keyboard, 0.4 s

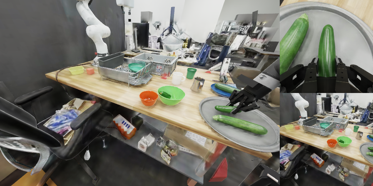R 481 352 409, -39 92 3, 6 0 100, 29. Camera 386, 1 54 84, 100 -2 0

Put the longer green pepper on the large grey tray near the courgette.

> f4 x29
